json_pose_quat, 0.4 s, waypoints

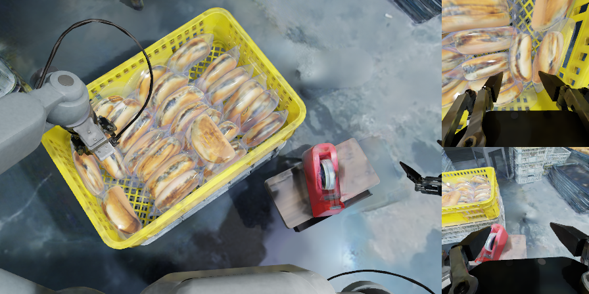R 301 -441 533, 75 32 -58, 41 -91 2, 101. L 404 304 406, -4 5 -100, -58 81 7, 64. Camera 142 14 1334, 24 -2 -97, -7 -100 0
{"right": {"position": [0.301, -0.441, 0.533], "rotation": [0.088, -0.868, -0.189, -0.451], "gripper": 0.101}, "left": {"position": [0.404, 0.304, 0.406], "rotation": [0.010, 0.307, -0.951, -0.032], "gripper": 0.064}}

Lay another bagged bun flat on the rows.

{"left": {"position": [0.396, 0.311, 0.338], "rotation": [0.013, 0.307, -0.951, -0.034], "gripper": 0.063}}
